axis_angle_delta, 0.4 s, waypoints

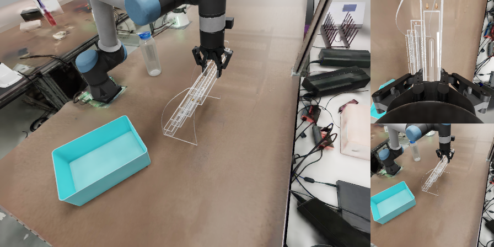R 658 -1 276, 0 1 -100, 100 0 0, 40. Camera 840 -540 661, -34 56 -76, 91 41 -11

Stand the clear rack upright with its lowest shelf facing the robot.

position: 0.0 0.0 -1.2; gripper: 0.0
